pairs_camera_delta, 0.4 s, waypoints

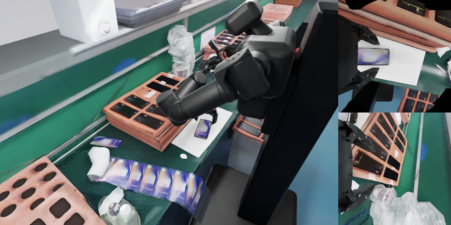R 168 -256 1347, -79 37 49, 22 -57 79, 108. L 209 53 1236, 9 62 78, 94 21 -27, 88. Camera 839, 0 -79 -62

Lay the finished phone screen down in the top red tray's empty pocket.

L: position x=+2 y=+28 z=+21 rotation rx=+0.0 ry=+0.1 rz=+0.1 grip=+1
